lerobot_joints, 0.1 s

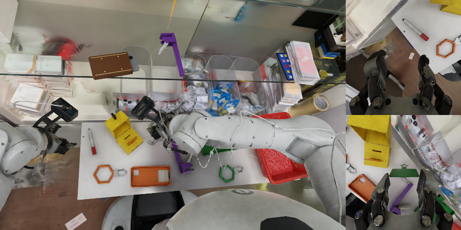R joints -18 -75 -2 -101 -35 37 65, 373 87 146, 38 30 -87, 77 -63 12, 59. L joints 108 -31 -101 -112 34 -25 -62, 324 384 126, 29 -23 -93, -62 -79 0, 62. Camera 139 197 855, 34 -23 -91, -7 -97 22
{"right_j1.pos": -18.1, "right_j2.pos": -74.9, "right_j3.pos": -1.8, "right_j4.pos": -101.2, "right_j5.pos": -34.5, "right_j6.pos": 37.4, "right_j7.pos": 65.1, "right_grip.pos": 49, "left_j1.pos": 107.9, "left_j2.pos": -31.4, "left_j3.pos": -100.7, "left_j4.pos": -112.3, "left_j5.pos": 34.4, "left_j6.pos": -25.4, "left_j7.pos": -61.5, "left_grip.pos": 51}

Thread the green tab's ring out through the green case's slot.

{"right_j1.pos": -17.7, "right_j2.pos": -67.6, "right_j3.pos": -3.3, "right_j4.pos": -105.8, "right_j5.pos": -35.2, "right_j6.pos": 31.9, "right_j7.pos": 63.3, "right_grip.pos": 46, "left_j1.pos": 107.9, "left_j2.pos": -31.4, "left_j3.pos": -100.7, "left_j4.pos": -112.3, "left_j5.pos": 34.4, "left_j6.pos": -25.4, "left_j7.pos": -61.5, "left_grip.pos": 52}
